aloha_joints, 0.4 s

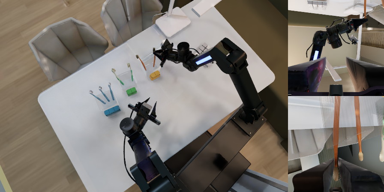R joints -1 147 75 53 -25 1, 580 -182 141, 84 41 -34, -37 91 20, 7. L joints -10 116 40 49 62 24, 362 50 259, 28 -94 -21, 96 29 -2, 35. Camera 285 172 1032, 16 -14 -98, -67 -74 0
[-0.175, 2.021, 0.698, 0.857, 1.090, 0.424, 0.41, -0.021, 2.572, 1.305, 0.930, -0.429, 0.022, 0.08]

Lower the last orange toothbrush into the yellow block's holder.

[-0.175, 2.021, 0.697, 0.857, 1.090, 0.424, 0.42, -0.022, 2.574, 1.307, 0.935, -0.423, 0.019, 0.00]
